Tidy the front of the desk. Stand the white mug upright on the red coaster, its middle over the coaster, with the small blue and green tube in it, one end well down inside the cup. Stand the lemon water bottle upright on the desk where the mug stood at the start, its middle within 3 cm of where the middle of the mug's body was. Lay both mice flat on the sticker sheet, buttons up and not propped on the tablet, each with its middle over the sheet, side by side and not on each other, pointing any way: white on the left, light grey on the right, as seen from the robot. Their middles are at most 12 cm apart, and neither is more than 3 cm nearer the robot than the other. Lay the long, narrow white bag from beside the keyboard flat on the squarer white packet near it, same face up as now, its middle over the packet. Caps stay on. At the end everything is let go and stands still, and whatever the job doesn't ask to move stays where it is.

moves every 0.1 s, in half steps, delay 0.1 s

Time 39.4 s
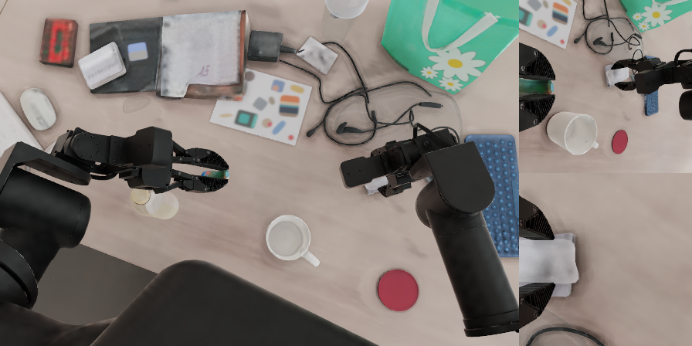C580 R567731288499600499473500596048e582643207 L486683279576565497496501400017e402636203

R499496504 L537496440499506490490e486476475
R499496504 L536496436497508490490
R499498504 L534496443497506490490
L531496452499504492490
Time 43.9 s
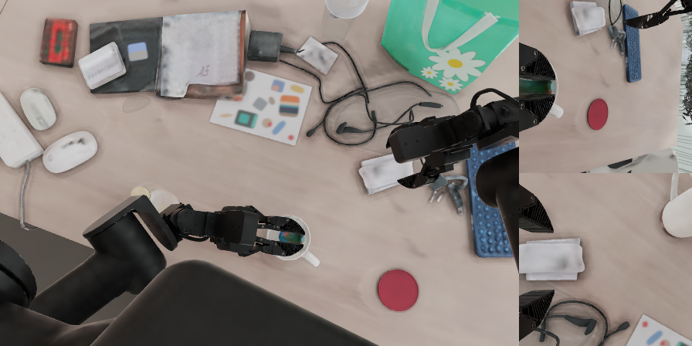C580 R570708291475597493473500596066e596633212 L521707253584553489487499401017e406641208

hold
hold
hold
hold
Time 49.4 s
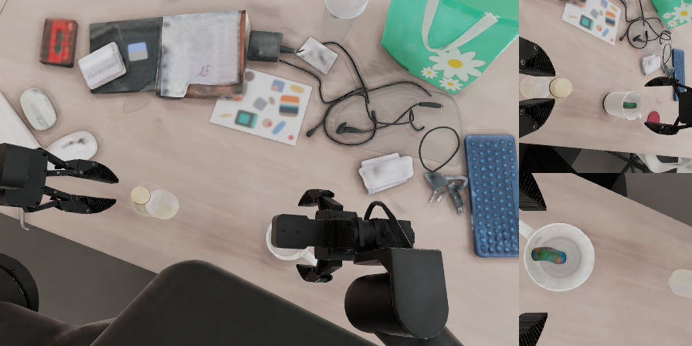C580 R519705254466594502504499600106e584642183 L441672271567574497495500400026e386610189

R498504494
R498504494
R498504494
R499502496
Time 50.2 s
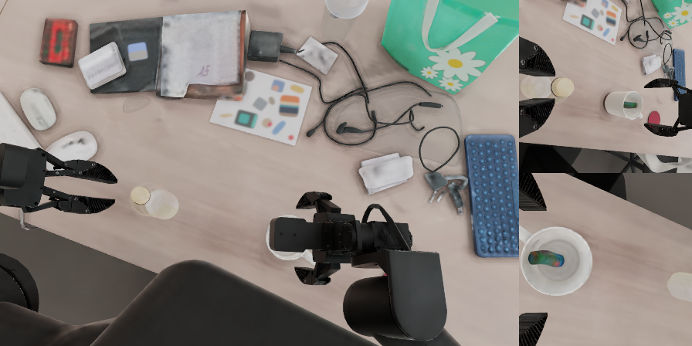C580 R518705253466594502504499600106e584643183 L440672271567574496495500400026e386610190

R485528500 L500536500500498500540
R480534498 L504554499500498500540
R480536496 L506562500500500500540
R482530497 L514564498500500500540
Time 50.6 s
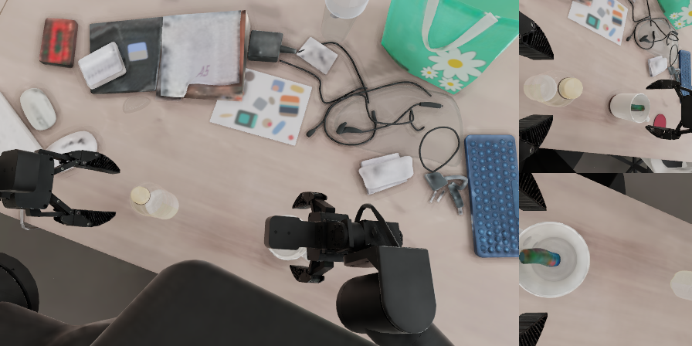C580 R516711254466594502505500600106e582644183 L440680271566575498496501400071e387612190

R487524498 L520564498500500500529
R491518497 L528554497497500499515
R492512496 L529542499499500498505
R491508499 L525534498
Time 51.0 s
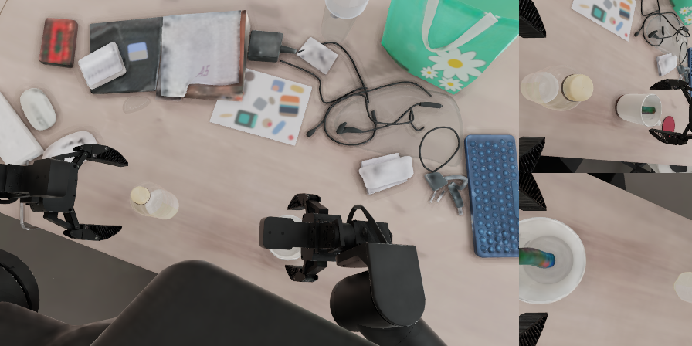C580 R515716254466594502505500600106e580645183 L445693271567575498497500400106e388616193

R493504498 L516520497
R496500499 L515514500
R496500499 L515516501
R496500499 L515516500
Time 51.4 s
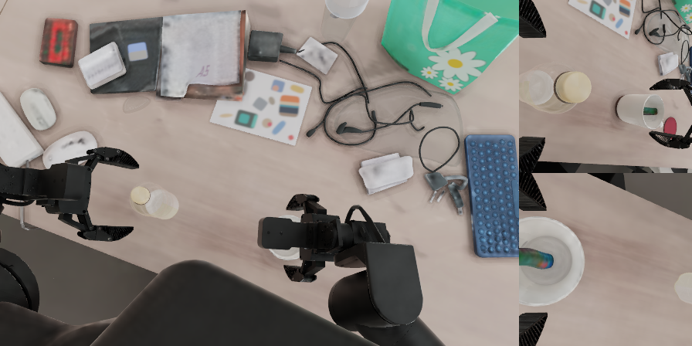C580 R514716254466594501505500600106e580645183 L448697271567574498496501400106e389618194

R496500499 L510514499
L508512499
L511510501
L511510501
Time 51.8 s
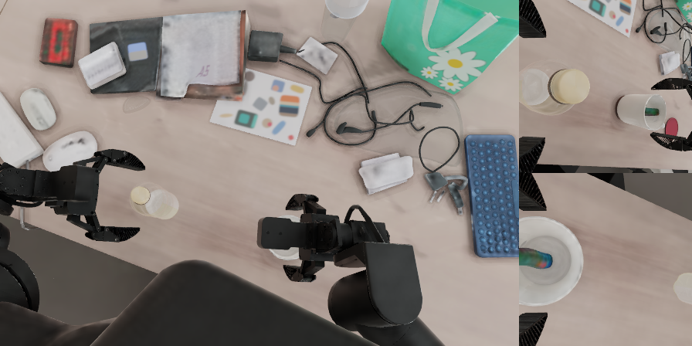C580 R514716254466594501505500600106e580645183 L449699271567574498496500400106e389619194

L509512501
L506508500
L504504501
hold
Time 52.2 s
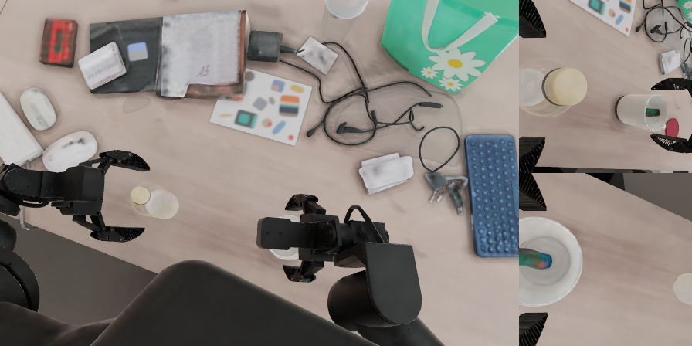C580 R514716254466594501505500600106e580645183 L451700271567574498496500400106e390620195

hold
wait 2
R500500500500500500460 L500500500500500500460
R500500500500500500460 L500500500500500500460
R500500500500500500460 L500500500500500500460
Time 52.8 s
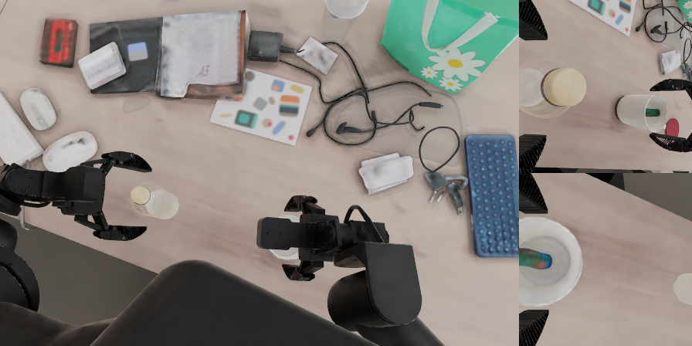C580 R514716254466594501505500600094e580645183 L451701271567574498496501400095e390620195

R500500500500500500460 L500500500500500500460
R500500500500500500460 L500500500500500500460
R500500500500500500460 L500500500500500500460
L500500500500500500460
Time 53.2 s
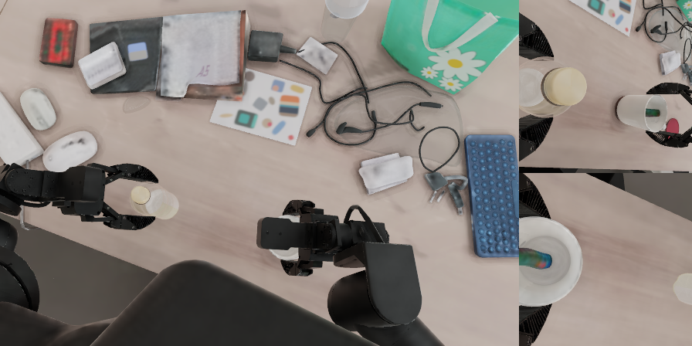C580 R514716254466594501505500600087e580645183 L451701271567574498496501400063e390620195

L500500500500500500460
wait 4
R504482499 L504482499
R506462498 L510464497
R525456492 L533466492500504500490
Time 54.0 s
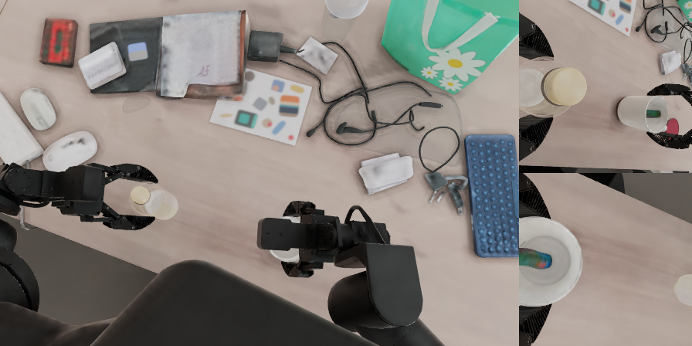C580 R514714253466594500504501600087e581644183 L451699271566575498497500400063e390620195

R544462486 L554478485
R562480478 L570486482
R564490477 L572490483501504497490
R568496476 L572494483501506497490
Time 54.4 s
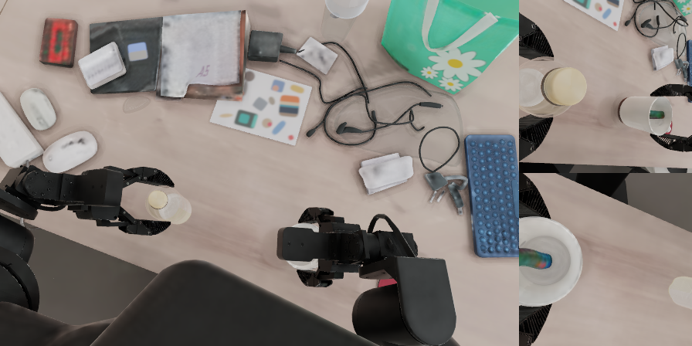C580 R523709249465594501504501600087e588639178 L461696268565576496495500400063e391621194

R566498477 L572494483501506497490
R566498477 L574494483
R568496476 L574494483501504496490e526528502
R568496476 L576492480501504496490
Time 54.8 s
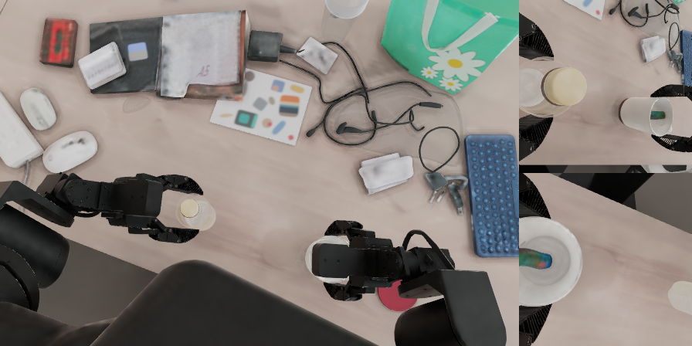C580 R535709243465594501504501600087e597629171 L474696264565576495492500400063e394625195

R568498476 L574492481499504496490
R567498474 L574492483499504496490
R570498476 L574494483501506497490
R572500475 L576492480501506496490
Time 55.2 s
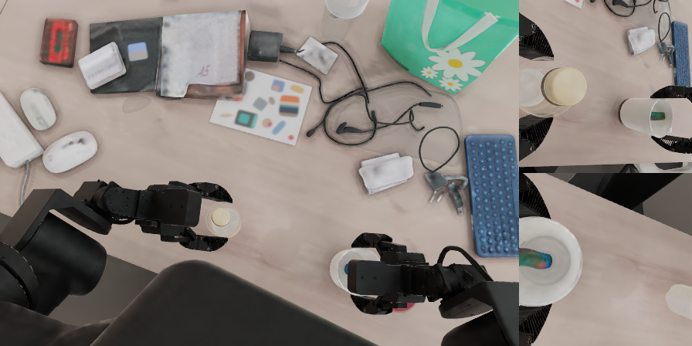C580 R550709237464593501505501600087e606615166 L489697260565576493489500401063e400631196

R569500474e530434490 L576492480499504496490
R569500472e530432497 L572494481499504498490
R567500472 L574492481499506496490e527530525
R545500483 L546492487e509518522
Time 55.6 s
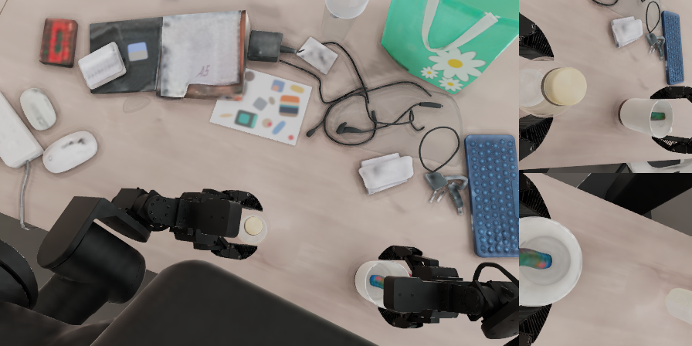C580 R561709232464593502505500600087e612603165 L502696257565575491487500401063e405636198

R537500486 L539494492
R536500487 L541498491
R544502486 L547494489501502497490
R526500490 L529496493e504512520
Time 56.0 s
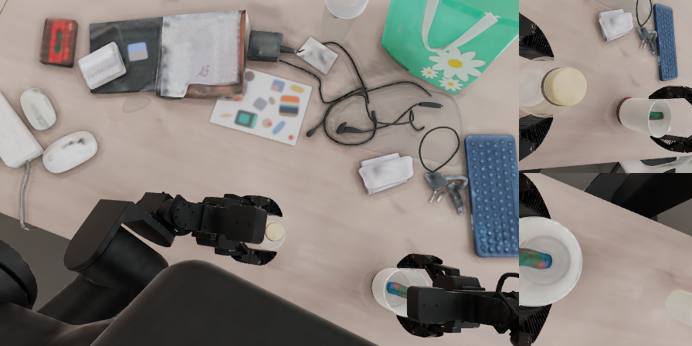C580 R569709228465594502505500600087e617593168 L510696255565575490485500401063e409640202

R517508493 L522502495e497508522
R511514496e489522480 L516508497
R511514501 L515510495
R508510504 L514506498499502498490
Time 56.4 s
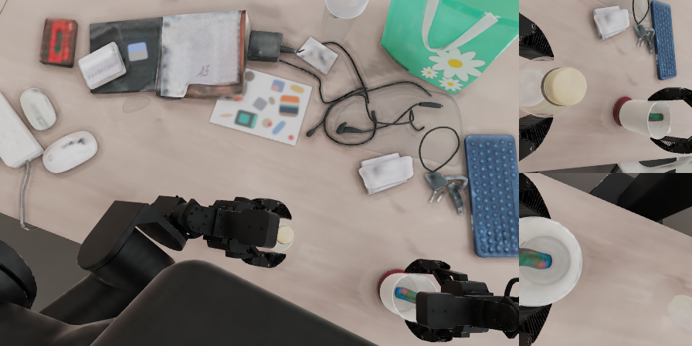C580 R572712226465594501505501600087e617591169 L513698254565575490485500401063e410642205

R508508504 L514504498e501506516
R505508503 L514504498e499506517
R507508502 L510506499
R507508502 L512504498
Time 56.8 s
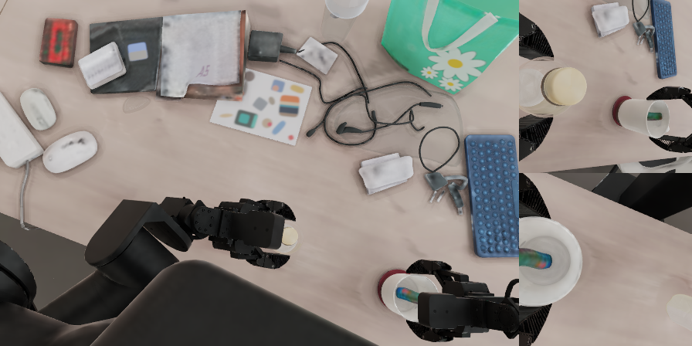C580 R574714226466594501505501600087e616593167 L515700253565575489484500401063e410642206

R503504503 L508500499
R499500504 L506498500
R499498504 L504498501e499502509
R499498504 L504498501
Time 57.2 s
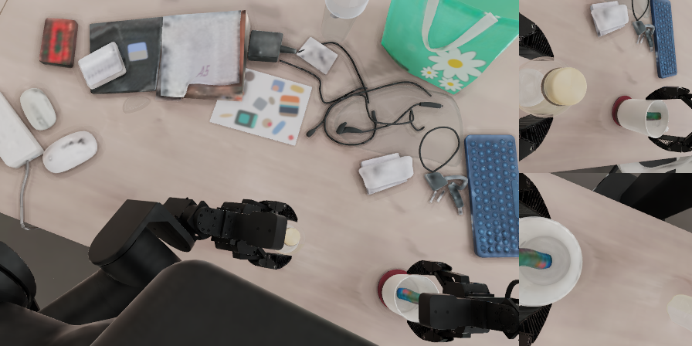C580 R574715225466594501505501600087e616594166 L516701253566575489484500401063e410643207

R499498504
R501498504
hold
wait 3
R500500500500500500520 L502498499500502500530
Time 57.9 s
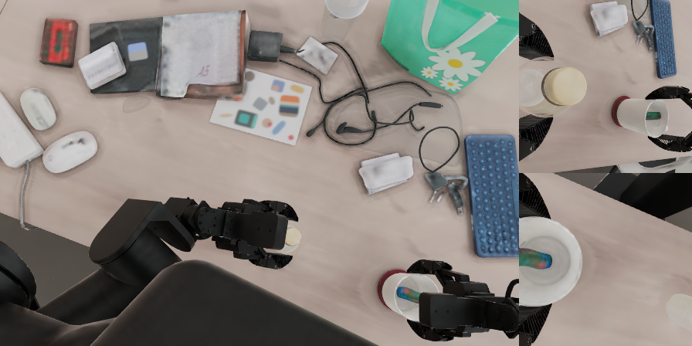C580 R574715226466594501505500600087e616594166 L516701253566575489484500401063e410643208

R500500500500500500520 L500498500500502500530
R500500500500500500518 L500500500500500500527
R500500500500500500509 L497502499500500500512
L497502499
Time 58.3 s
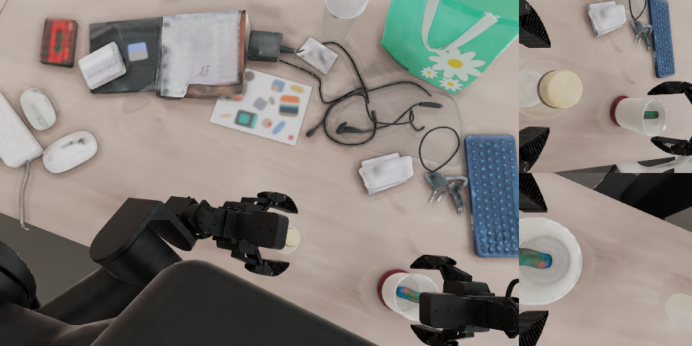C580 R574715226465594501505500600105e616594166 L517700253566574489483500401091e410643208

L498502501
L498502501
hold
R506484500 L486486502
R512466498 L474472504
R526446496 L456452508
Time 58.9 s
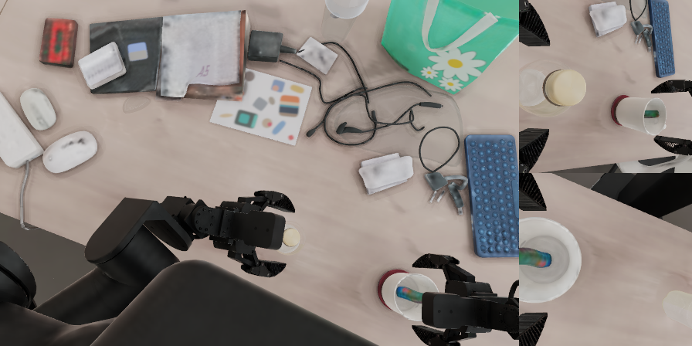C580 R575712227464593503507499600106e617588171 L515698253566574489483500401092e408642208

R534434483494492496500 L446440509
R543434484495496497500 L445448511
R550440492 L449462512501496502500
R544458494 L459478511
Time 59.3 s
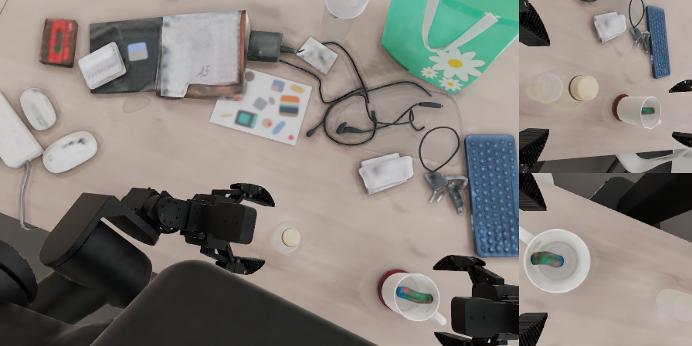C580 R580699226464593501504501600106e621563191 L504688255566575489484500401092e400637207

R549466495 L454490513501496502500
R554466491 L441498519501494502500
R556470492 L433510526501490504500
R550476492 L433520526500490506500
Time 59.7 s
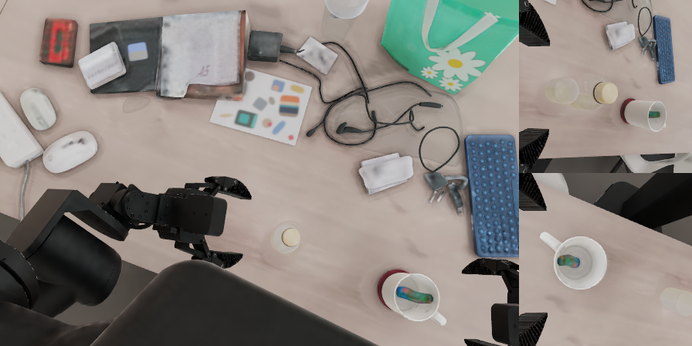C580 R590691225464593500504501600106e619553193 L494686259566575492487500401092e395631203

R538482494 L432526524500490506500e492472467
R532486496 L433524528502488506500e496474468
R522488497 L432524524499488504500
R518490496 L435524525499490504500
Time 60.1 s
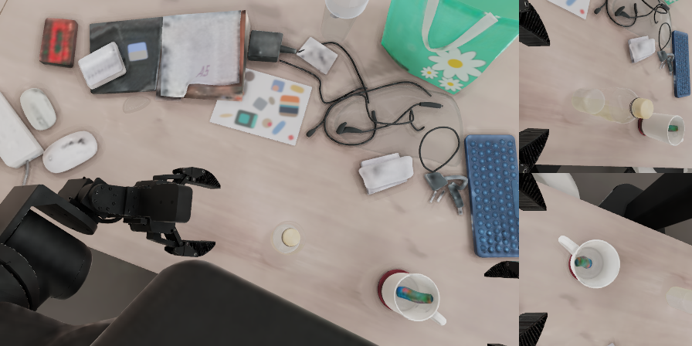C580 R596687224465594501504501600106e617549193 L481691264563577497494500400092e392625198

R511496496 L433526526500488506500
R506500498 L433524528499488504500
L435524525499488504500
L433524526500488506500
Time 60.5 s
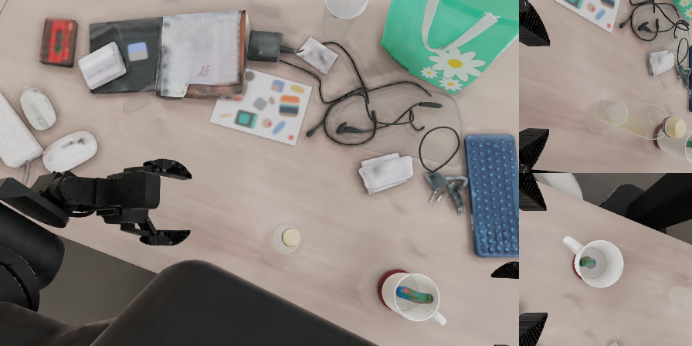C580 R598687224465594501504501600106e617548193 L466696270561579502503500400092e390621195

L434524523499490504500
L435524525499490504500
L435524525499488504500
L437522526501488504500
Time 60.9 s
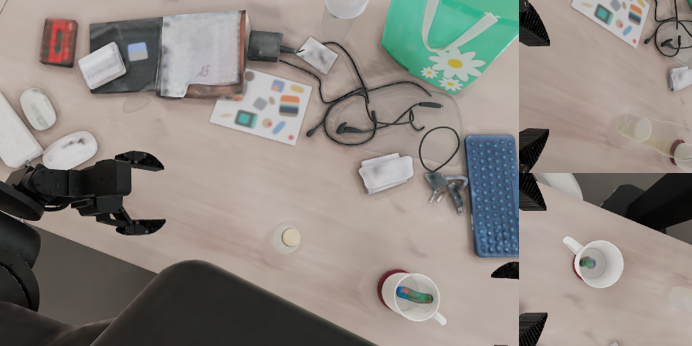C580 R598687224465594501504501600106e617548193 L454700274558581506510500400092e390620195

L435524525499490504500
L435524525499490504500
L435522527499490504500e505508503
L435522527499490504500e506510504
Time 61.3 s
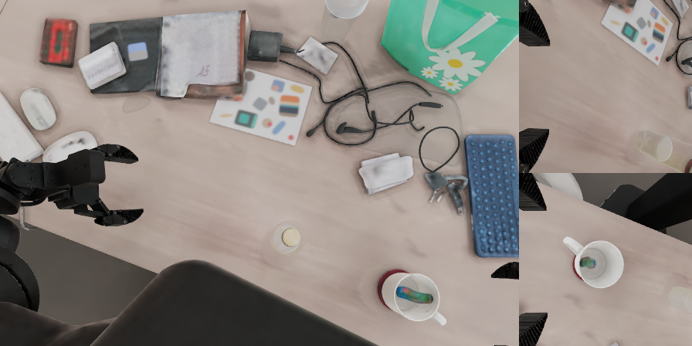C580 R598687223465594501504501600106e617548193 L442705279556583509516500401092e389620195

L437522526499488504500
L436522525499488504500
L437520526499490503500
L436520529499490503500
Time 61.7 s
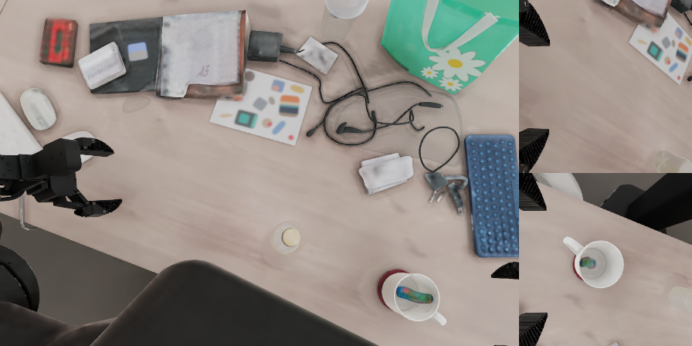C580 R598687223465594501504501600106e617548193 L429709284553584512524500403092e389621197

L435522527499490504500
L436522525499490504500
L437522526499490504500
L438522528501490504500
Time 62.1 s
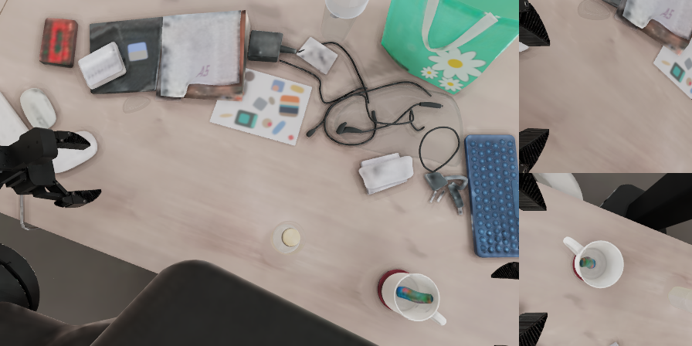C580 R598687223465594501504501600106e617548193 L416714289549586515530499405092e388623201

L438520528501490504500
L435520527499490503500
L441518527499490503500
L452516522499492503500
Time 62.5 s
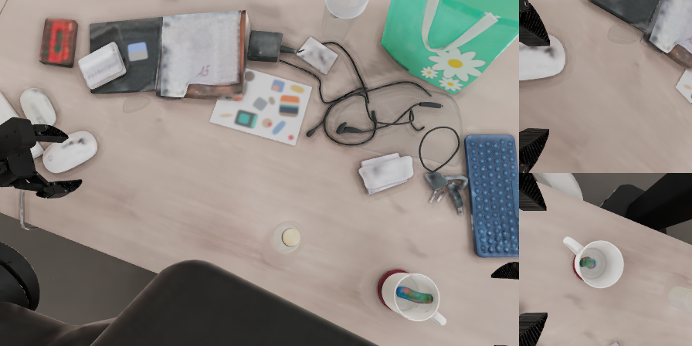C580 R598687223465594501504501600106e617548193 L403718294546587518537500407092e386624206

L463514516499494503500
L478508511
L484504509500496500500
L482506510
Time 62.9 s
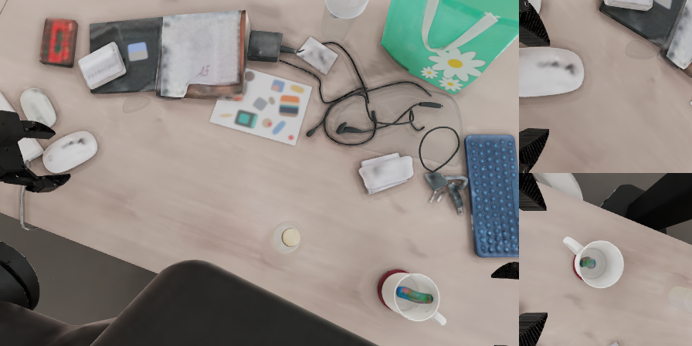C580 R598687223465594501504501600106e617548193 L396721296544588519541499409092e386625210

L480506509501498502500
L486504509
L488504508500498500500
L489504506e506508504
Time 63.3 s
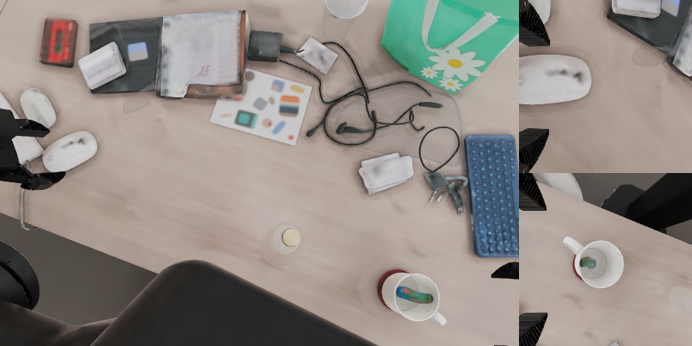C580 R598687223465594501504501600106e617548193 L392722298543588520542500409092e385626212

L491504505500498500500e506508504
L491504505
L491504505
L495502504
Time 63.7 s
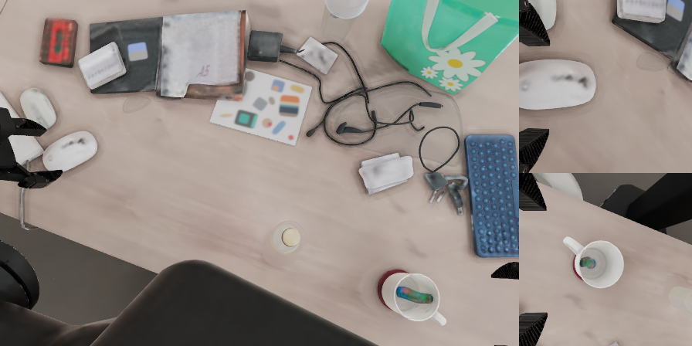C580 R598687223465594501504501600106e617548193 L391723299543588520543500410092e386627213

hold
hold
hold
L513514506501496502500
L522526510501492502500
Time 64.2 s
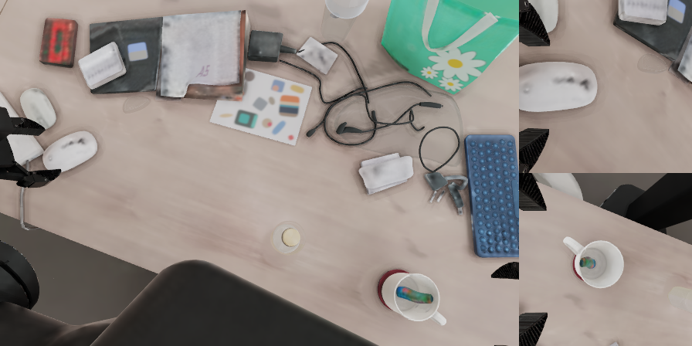C580 R598687223465594501504501600106e617548193 L390723299542588521544500410092e386627214

L525522507
L516520505
L512522505
L511520503
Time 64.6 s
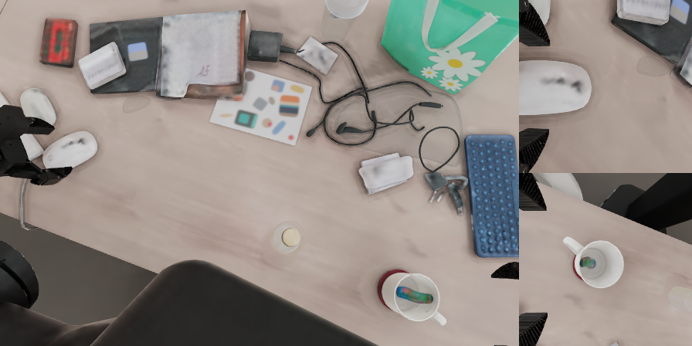C580 R598687223465594501504501600106e617548193 L394728301541588522546501411092e388629215

L509516503
L509514501
L509514501
L507512502
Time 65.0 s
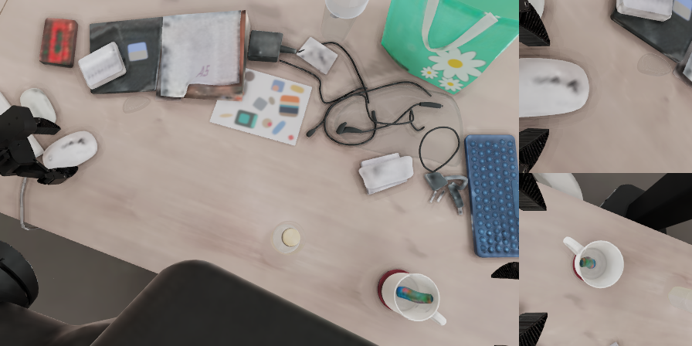C580 R598687223465594501504501600106e617548193 L395731302541588522546501411092e389631216

L507512502
L506512500
L504508499
L504504499
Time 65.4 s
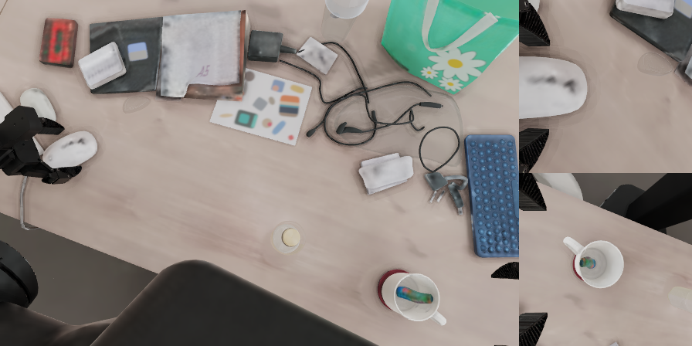C580 R598687223465594501504501600106e617548193 L396733302541588522546501411092e389632217

L502502499
hold
L501500497500498500460
L501500497500498500460
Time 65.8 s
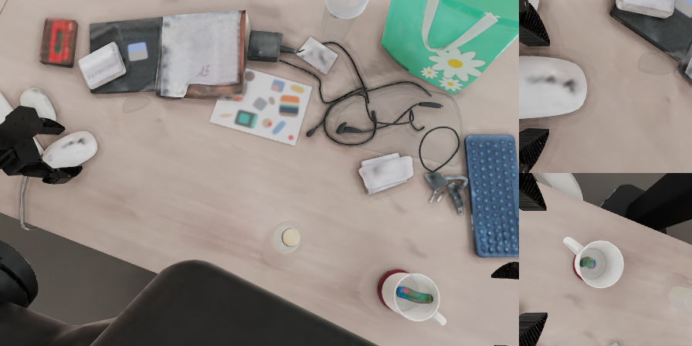C580 R598687223465594501504501600106e617548193 L396733303541588522546501411089e389632218

L499500498498500501460
L498500501498500501460
L500500500500500500460
L499500498500500500460
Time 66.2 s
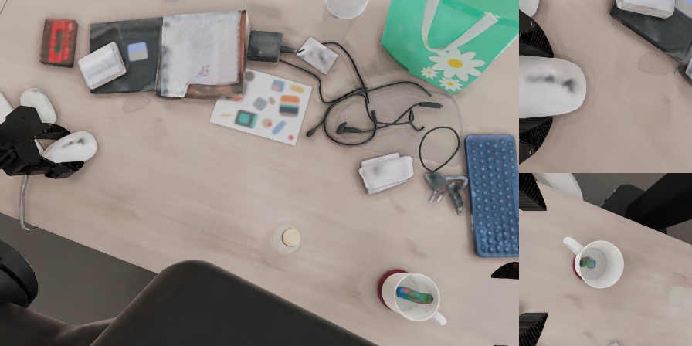C580 R598687223465594501504501600106e617548193 L396733302541589522547500412068e390632217

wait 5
L500482500
L502462499
L516440505502498499490
L530430507502496499490
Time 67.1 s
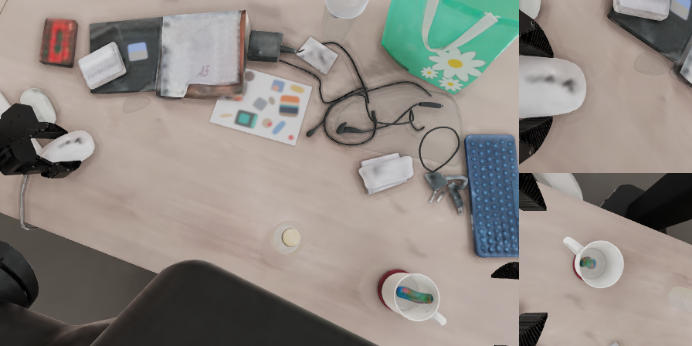C580 R598687223465594501504501600106e617548193 L397726302541589522548500412068e389631214

L548446512502494499490
L559468515502492499490
L570486515502492499490
L574494516502492499490
